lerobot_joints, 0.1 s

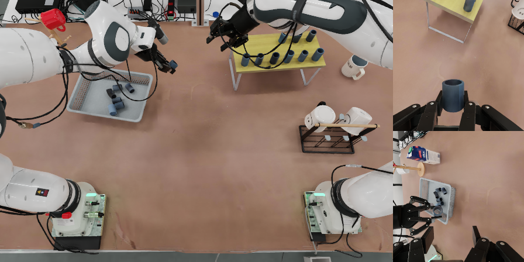R joints 21 11 15 -105 41 132 10, 512 -42 362, 0 63 -78, 2 -78 -63, 65. L joints -11 6 -23 -125 -41 144 59, 489 135 256, 4 -54 -84, -88 -41 23, 33. Camera -91 18 1046, 36 1 -93, 0 -100 -1
{"right_j1.pos": 20.7, "right_j2.pos": 10.6, "right_j3.pos": 15.2, "right_j4.pos": -105.2, "right_j5.pos": 41.2, "right_j6.pos": 132.4, "right_j7.pos": 10.4, "right_grip.pos": 73, "left_j1.pos": -10.8, "left_j2.pos": 6.4, "left_j3.pos": -23.1, "left_j4.pos": -124.7, "left_j5.pos": -40.8, "left_j6.pos": 143.8, "left_j7.pos": 59.3, "left_grip.pos": 38}

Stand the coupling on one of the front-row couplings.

{"right_j1.pos": 21.3, "right_j2.pos": 15.7, "right_j3.pos": 17.4, "right_j4.pos": -101.5, "right_j5.pos": 47.3, "right_j6.pos": 135.4, "right_j7.pos": 6.7, "right_grip.pos": 73, "left_j1.pos": -8.8, "left_j2.pos": 11.4, "left_j3.pos": -26.4, "left_j4.pos": -117.7, "left_j5.pos": -50.6, "left_j6.pos": 142.3, "left_j7.pos": 85.9, "left_grip.pos": 0}
